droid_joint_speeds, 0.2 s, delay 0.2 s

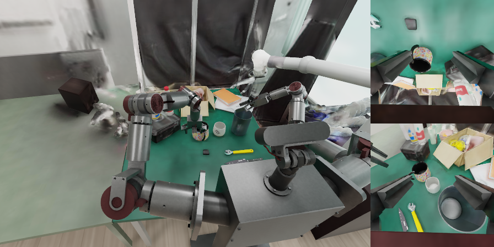R joints 162 -82 -51 -54 18 102 -54, 620 -184 259, 38 68 -63, 80 -58 -14, 81. L joints -43 86 63 -73 37 -47 -43, 509 133 187, 35 -5 -94, 13 99 0, 79. Camera -253 277 1004, 72 -9 -69, -13 -99 -1

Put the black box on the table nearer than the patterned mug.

[-0.02, -0.14, 0.01, -0.15, 0.05, 0.11, 0.11, 0.00, 0.00, 0.00, 0.00, 0.00, 0.00, 0.00, 0.00, 0.03]
